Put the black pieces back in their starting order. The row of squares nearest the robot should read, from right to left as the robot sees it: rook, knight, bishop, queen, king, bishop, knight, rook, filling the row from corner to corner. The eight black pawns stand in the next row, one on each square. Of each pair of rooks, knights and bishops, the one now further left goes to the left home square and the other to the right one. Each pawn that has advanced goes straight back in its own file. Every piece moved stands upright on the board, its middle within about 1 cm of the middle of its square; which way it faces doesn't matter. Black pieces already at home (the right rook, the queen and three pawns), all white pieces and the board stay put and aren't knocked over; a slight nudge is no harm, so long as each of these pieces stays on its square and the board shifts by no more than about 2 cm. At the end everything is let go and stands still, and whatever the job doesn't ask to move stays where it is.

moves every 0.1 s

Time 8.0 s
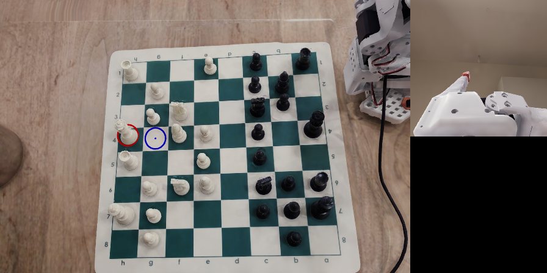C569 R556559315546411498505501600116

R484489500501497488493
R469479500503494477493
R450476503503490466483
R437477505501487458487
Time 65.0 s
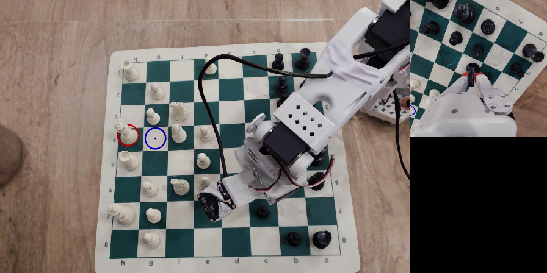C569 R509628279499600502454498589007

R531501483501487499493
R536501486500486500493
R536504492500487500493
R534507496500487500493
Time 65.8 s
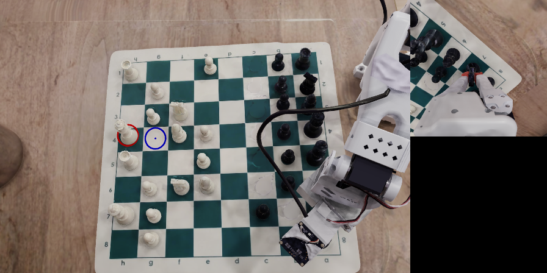C569 R527631271498600500434498575007

R497504503500500500516
R492502505500501500515
R494501505500501500511
R497501503
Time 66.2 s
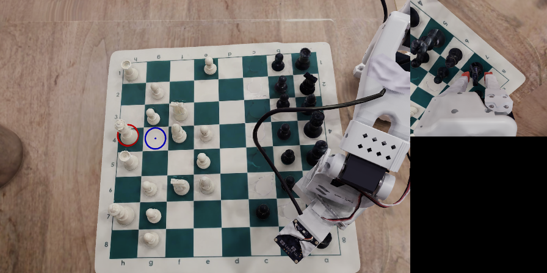C569 R527632272498600500435498576021

R499502502
R498501502
R498501502
R499501502
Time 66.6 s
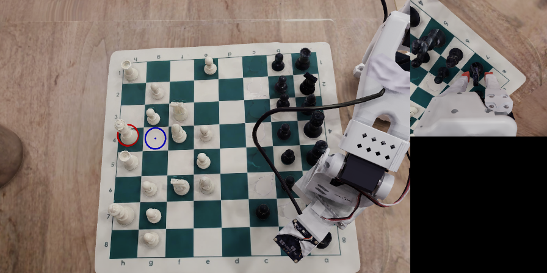C569 R526632272498600501435498576021

R499501502
hold
hold
hold
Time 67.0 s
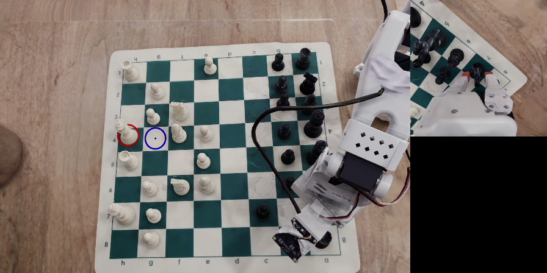C569 R526632273498600501435498576021

hold
R498489498499500501500
R497477495497500502500
R489479499499500501500
R482485505501500499500
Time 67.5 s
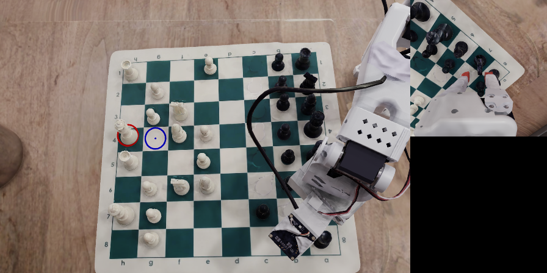C569 R523625273497600500434499575021

R473494511
R467500513501501499500
R468504514502502498500
R470505513
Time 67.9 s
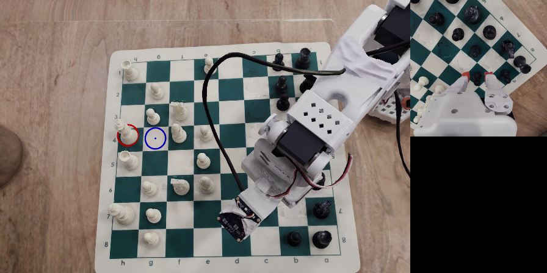C569 R511625278498600501434498575021

R484503508
R496501503
hold
hold
R499502488
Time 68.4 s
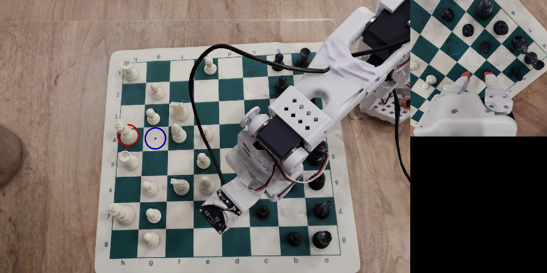C569 R507626279498600501435498576021

R498505476501499499500
R500513483502499498500
R503520494502499498500
R501518498
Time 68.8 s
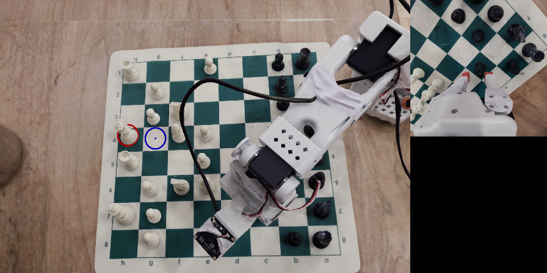C569 R506630273499600502433498575021

R502515498500500500500
R503508495499501501490
R504502493499501501490
R503500492499500501481
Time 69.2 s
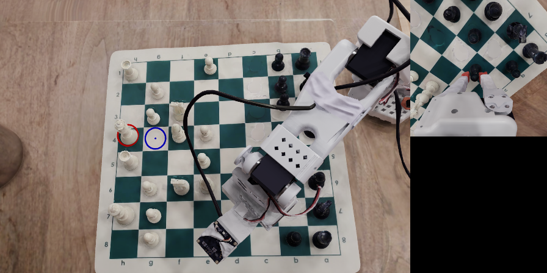C569 R507633272498600501434498575012

R502501494499500501486
R502492497500500500490
R504484499501500499490
R502487499500500500490
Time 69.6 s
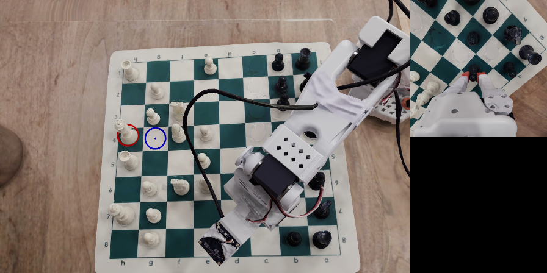C569 R508631273500600503434498575011

R501495497
R501498498
R501498498
R501499497
R501499498
R501499499
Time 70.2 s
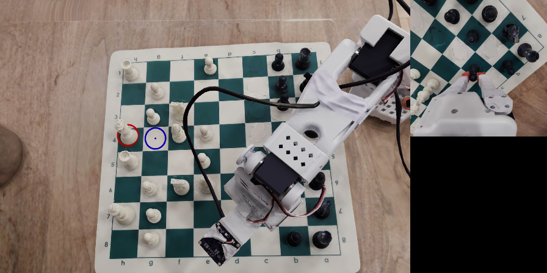C569 R507630272499600502434498575011

hold
hold
hold
hold
R512501501
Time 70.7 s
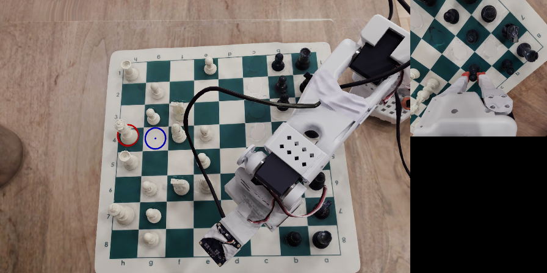C569 R508629272499600502434498575011

R523502503502500498490
R526504503
R524507501500499500490
R514509500
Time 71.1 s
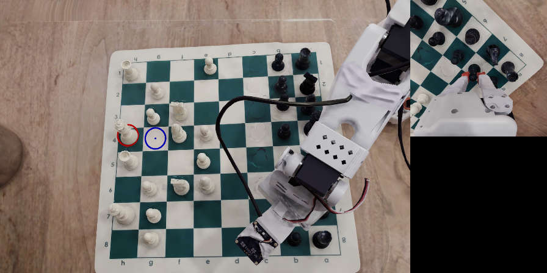C569 R517631272499600503434497575011

R504511500
R500509500500500500508
R499506501
R496504502500501500514
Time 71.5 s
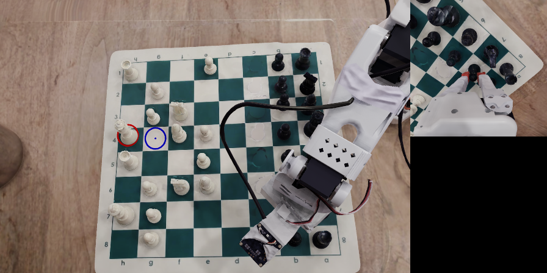C569 R517632272498600501434498575013

R492502504499501501514
R494502504499500500510
R497502503
R499502502
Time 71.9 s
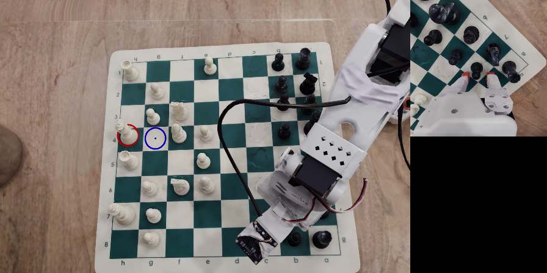C569 R516633272497600500435498576024

R499502502
R498502502
R499502502
R499501502
hold
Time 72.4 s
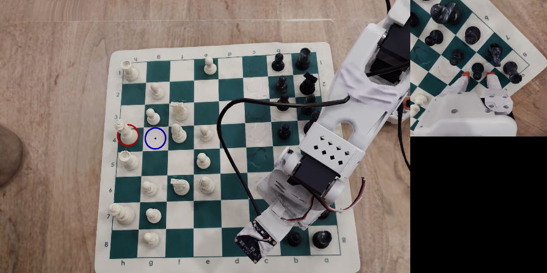C569 R516633272497600500434498575024

hold
hold
hold
R499490498499500501500
R498480497498500502500
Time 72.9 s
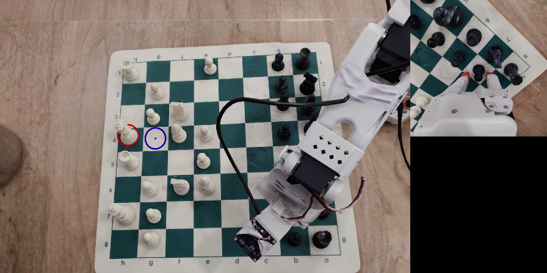C569 R516633273499600502434498575024

R508476495498494501500
R519475492498488501500
R529479493499484500500
R533480494500482500500
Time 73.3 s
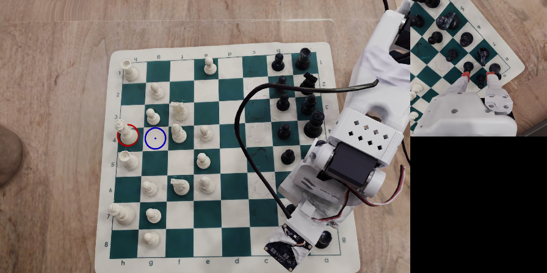C569 R524623271498600500424498565024

R534481494500482500505
R534483493498483501505
R530486495499485500505
R527488498500487500500
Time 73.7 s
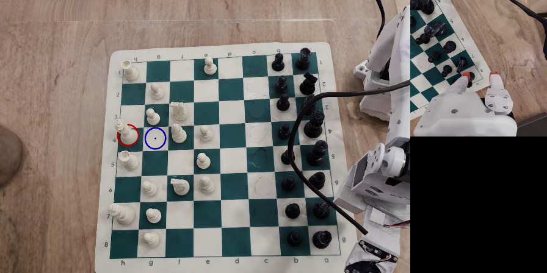C569 R536618270498600502411498546029

R515493498500493500500
R506496498
R502498499
R502498499
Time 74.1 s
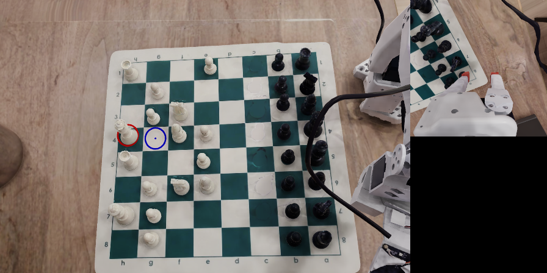C569 R538616270498600501409498542029

R502498499
R502498499
hold
hold
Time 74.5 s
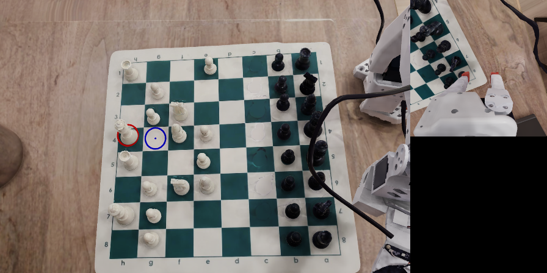C569 R539616270498600501409498542029

hold
hold
hold
hold
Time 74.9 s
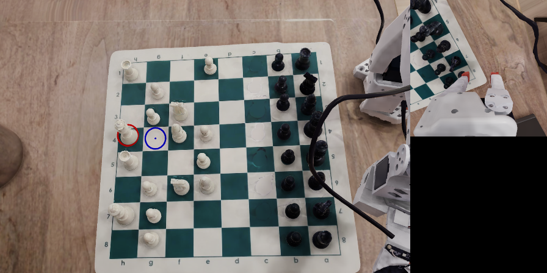C569 R539616270498600501409498542029

hold
hold
hold
hold
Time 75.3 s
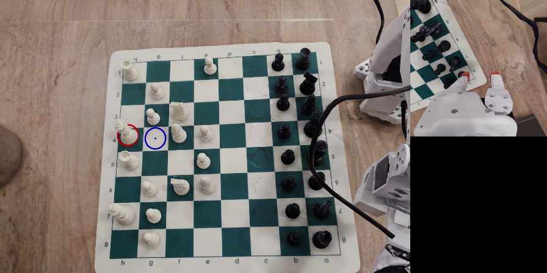C569 R539616270498600501409498542029

hold
hold
hold
hold
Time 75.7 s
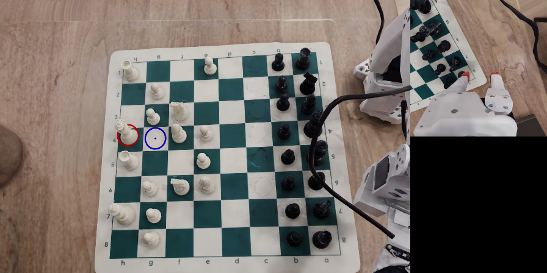C569 R539616270498600501409498542029

done
